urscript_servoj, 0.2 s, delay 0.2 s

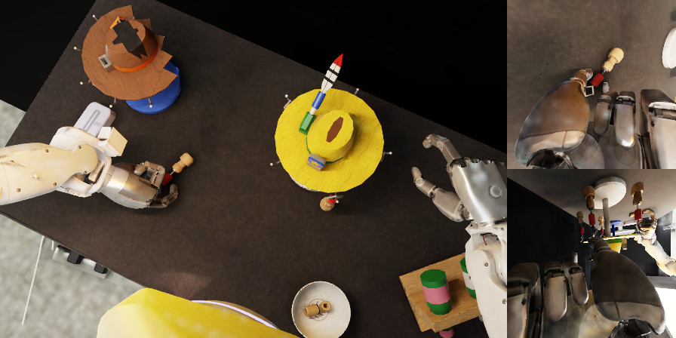R joints 73 -53 -5 78 -90 -28 16, 555 -149 182, 30 67 -68, -88 -8 -47, 38, tips -45 -70 196, -43 -119 200, -22 -78 100, -2 -81 93, 16 -87 81. L joints 71 -74 -26 91 132 -44 -22, 333 293 15, 67 -23 -71, -32 -95 0, 35, tips -45 74 191, -44 122 197, -20 79 100, 0 81 94, 18 85 83. Camera 246 37 955, 20 10 -98, 45 -90 0
servoj([1.2803, -0.9315, -0.0853, 1.3614, -1.5734, -0.4862, 0.2774]) # right
rq_move(153) # right
set_thumb([-0.045, -0.070, 0.196]) # right
set_index([-0.043, -0.119, 0.200]) # right
set_middle([-0.022, -0.078, 0.100]) # right
set_ring([-0.002, -0.081, 0.093]) # right
set_little([0.016, -0.087, 0.081]) # right
servoj([1.2434, -1.2873, -0.4479, 1.5903, 2.3063, -0.7632, -0.3858]) # left
rq_move(164) # left
set_thumb([-0.045, 0.074, 0.191]) # left
set_index([-0.044, 0.122, 0.197]) # left
set_middle([-0.020, 0.079, 0.100]) # left
set_ring([0.000, 0.081, 0.094]) # left
set_little([0.018, 0.085, 0.083]) # left

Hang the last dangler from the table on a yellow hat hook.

rq_move(154) # right
set_thumb([-0.046, -0.070, 0.197]) # right
set_index([-0.043, -0.120, 0.200]) # right
set_middle([-0.022, -0.078, 0.099]) # right
servoj([1.2336, -1.2734, -0.4505, 1.5769, 2.3022, -0.7528, -0.3963]) # left
rq_move(204) # left
set_thumb([-0.042, 0.080, 0.189]) # left
set_index([-0.041, 0.114, 0.195]) # left
